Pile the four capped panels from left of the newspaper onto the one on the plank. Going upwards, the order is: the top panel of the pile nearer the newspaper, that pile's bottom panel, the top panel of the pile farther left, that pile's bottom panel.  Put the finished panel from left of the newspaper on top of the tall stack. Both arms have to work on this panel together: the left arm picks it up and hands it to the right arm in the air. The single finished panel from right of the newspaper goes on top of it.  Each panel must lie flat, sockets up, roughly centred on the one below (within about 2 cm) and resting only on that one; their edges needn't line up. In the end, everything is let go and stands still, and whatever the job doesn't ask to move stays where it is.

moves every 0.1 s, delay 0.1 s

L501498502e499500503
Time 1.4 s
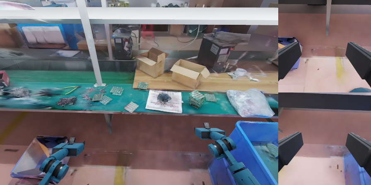C540 R605697384503568573600498498072e610655253 L397709365501569573600500499073e390658235 E500539

R500503498 L500492507499499498500e496499510
R500502499 L501484514498498497500e492498520
L503476520497497496500e489496530
L506469523496497495500e486494538
R500502499 L508462524495498495500e484491544
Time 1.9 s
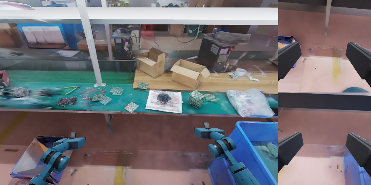C540 R605697384503568573600498498072e610655253 L399702371502572570600494503073e387657244 E500539

L508457522494498495500e483487548
L507453519493498496500e481483550
L506451515493498497500e480479551
L503450509493498499500e480475550
L499450503492499501500e481472548
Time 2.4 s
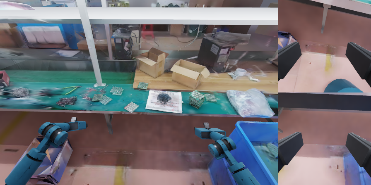C540 R605697384503568573600498498072e610655253 L404680379506580559599486509073e378649268 E500539

L495451499492499503500e482470545
L492454495493498504500e483469541
L489458492494498505500e484470535
L487463492495498506500e486472529
L487469492496498505500e489476523
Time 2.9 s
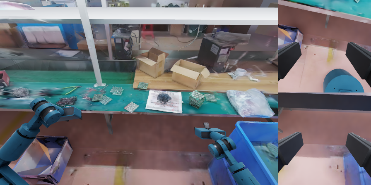C540 R605697384503568573600498498072e610655253 L402658376499588547599494514073e370635289 E500539

L489477493497499504500e492482516
L492486496498499503500e495488510
L495494499e498494505
L497497500
L498499500
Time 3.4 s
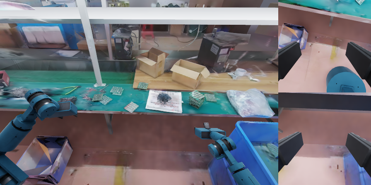C540 R605697384503568573600498498072e610655254 L398650373494590544599499516073e367629295 E500539

L498499500
L498499500
L498499500
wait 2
R499499500e500500501
R494499501499501502500e499499503
R489499503498503505500e498498507
R483497505497504508500e498497511
R478496505496504510500e497496515
R474495506496506511500e496496517
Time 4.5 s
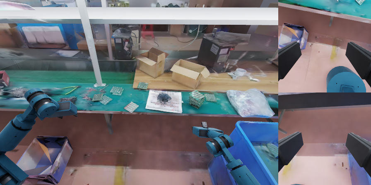C540 R600697385500571570600507493072e609654257 L398649373494590544599499516073e367628295 E500539

R469493506495507512500e495494520
R465492505493507512500e494493524
R463490504492508513500e493491526
R461488503491509513500e493490528
R460486501490510513500e493488530
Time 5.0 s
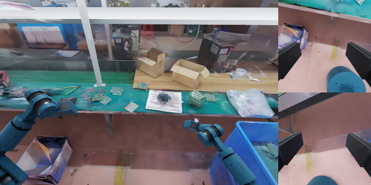C540 R582694386492579560593528476072e606651269 L398649373494590544599499516073e367628295 E500539

R461484498489510512500e492486530
R462483495488511510500e491484531
R463482493488512508500e491482532
R466480491487512507500e491481532
R469479488487513505500e490479531
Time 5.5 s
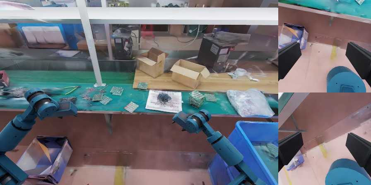C540 R562686383486589543577537448072e602643285 L398649373494590544599499516073e367628295 E500539

R474477486488514503500e490478530
R479476484488514500500e491476529
R483475484488514498500e490474529
R488474483490515496500e490474527
R493473483491515494500e490474525
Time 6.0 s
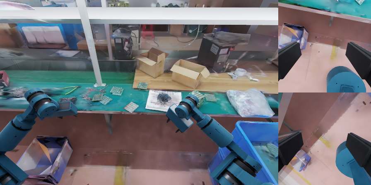C540 R551675373494597523558522421072e597631300 L398649373494590544599499516073e367628295 E500539

R498473483492515492500e490473524
R501472484494515491500e491473522
R505471485496515490500e491474519
R508471486497515489500e491474517
R509471487498513489500e492475516
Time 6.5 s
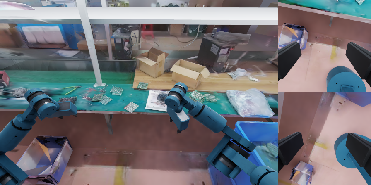C540 R552661363515599509533503406072e592617312 L398649373494590544599499516073e367628295 E500539

R510471489499512489500e493476514
R510473490500512489500e493478512
R510475492501511490500e494481510
R509477493502509491500e495483508
R508480494502508492500e496486507
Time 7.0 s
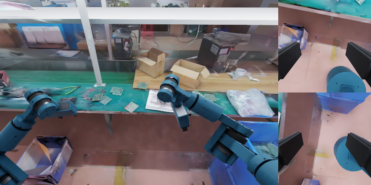C540 R558647357535594502510498401072e588606318 L398649373494590544599499516073e367628295 E500539

R507484496502506494500e496489505
R505488497501504496500e498492503
R503493498501502497500e498495502
R501497500e499497501
hold
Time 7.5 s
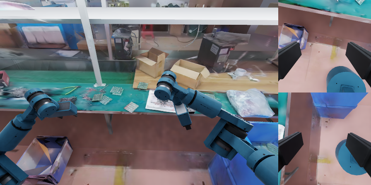C540 R561641355543590501501500400072e587601320 L398649373494590544599499516073e367628296 E500539

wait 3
B504497501
B508494501
B512492500
B515490500
B516489500
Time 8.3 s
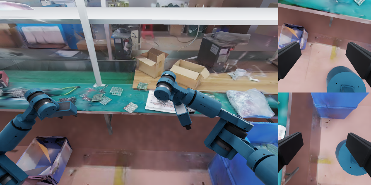C540 R560640358544590501502500400072e586600323 L398649375493590543599499516073e366628297 E500539

B516488500
B516488500
B516488500
B516489500
B516489500
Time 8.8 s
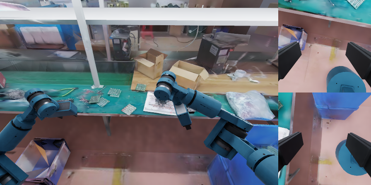C539 R561636356544590500500500400072e587596321 L399645376494590544599499515073e367623298 E500539

B516489500
B516488500
B516488500
B516488500
B516488500
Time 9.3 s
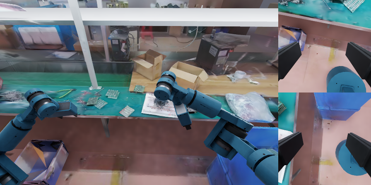C540 R559640357544590501502500400072e586600322 L397648374493590543599499516073e366627296 E500539

B516489500
B516489500
B516489500
B516488500
B516488500
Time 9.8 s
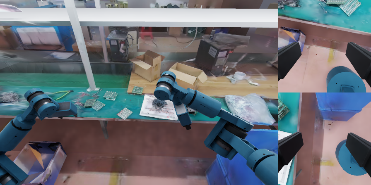C540 R564636357544590501502500400072e591596322 L402645374493590543599499517073e371624296 E500539

B516488500
B516488500
B516489500
B516489500
B516489500
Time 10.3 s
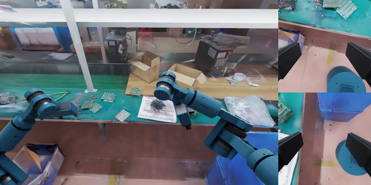C540 R559642357544590501502500400072e586602322 L397651374493590543599499516073e366629296 E500539

B516489500
B516488500
B516488500
B516488500
B516488500
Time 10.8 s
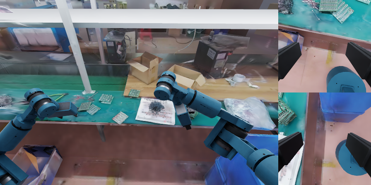C540 R562643358544590501502500400072e588603323 L399651375493590543599499516073e368630297 E500539

B516489500
B516489500
B516489500
B516488500
B516488500
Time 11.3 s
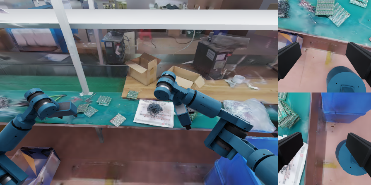C541 R561641356544590500501500400072e587601321 L399650375494590544599499516073e367628297 E500539

B516488500
B516488500
B516489500
B516489500
B516489500
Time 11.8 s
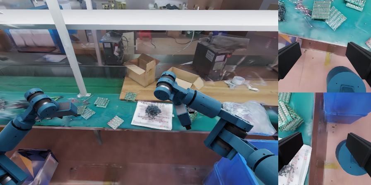C540 R563641356544590501501500400072e589601321 L400650374494590543599499516073e368628296 E500539

B516488500
B516488500
B516488500
B516488500
B516489500
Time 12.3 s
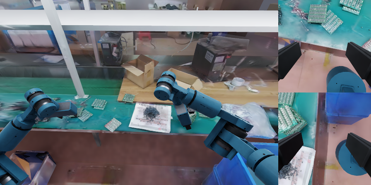C540 R559639356544590501502500400072e585599321 L397648374493590543599499516073e365627296 E500539

B516489500
B516489500
B516488500
B516488500
B516488500
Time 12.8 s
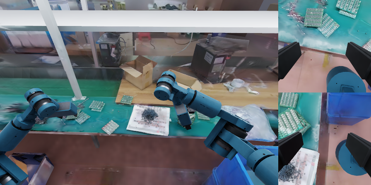C540 R562639358544590501502500400072e589599323 L400648374493590543599499517073e369627296 E500539

B516489500
B516489500
B516489500
B516488500
B516488500
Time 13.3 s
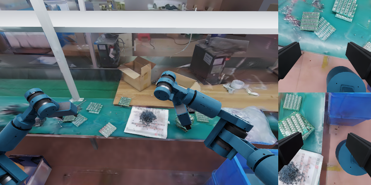C540 R562637357544590500501500400072e587597322 L399646376494590544599499515073e367625299 E500539

B516488500
B516488500
B516489500
B516489500
B516489500
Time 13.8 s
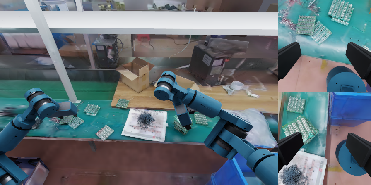C540 R562641357544590501501500400072e588601322 L400650375494590543599499516073e368629298 E500539

B516488500
B516488500
B516488500
B516488500
B516489500
